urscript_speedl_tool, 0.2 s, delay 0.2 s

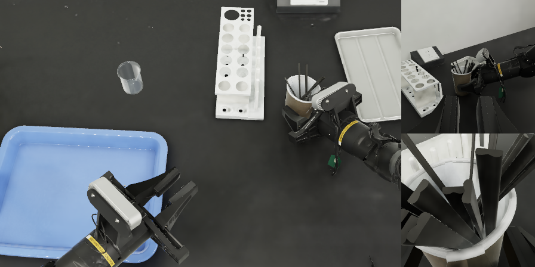R 171 822 517, -52 38 76, 83 1 56, 55. L -53 638 272, 70 8 71, 71 3 -71, 13. Camera 862, -3 87 48, 100 4 0

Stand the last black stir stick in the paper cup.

speedl(in_tool([0.019, 0.048, 0.053, -0.05, 0.01, 0.04]), a=5) # right
rq_move(114) # right
speedl(in_tool([0.000, 0.000, 0.000, 0.00, 0.00, 0.00]), a=5) # left
rq_move(222) # left
